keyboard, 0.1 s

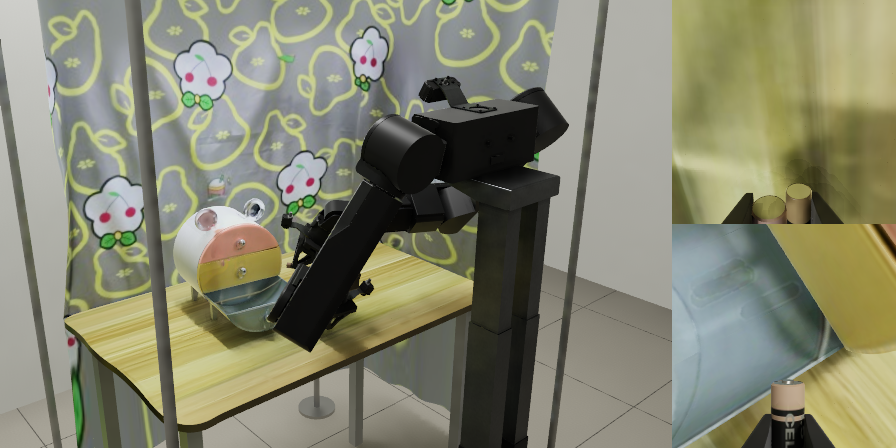R -100 739 1732, -59 80 11, -1 -15 99, 13. L -20 845 1617, -23 92 31, 51 38 -77, 23. Camera 878, 0 34 94, 100 0 0

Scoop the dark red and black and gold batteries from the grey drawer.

R> a11 f3 s11 k1 q4 j1 x13 L> f3 w1 x4
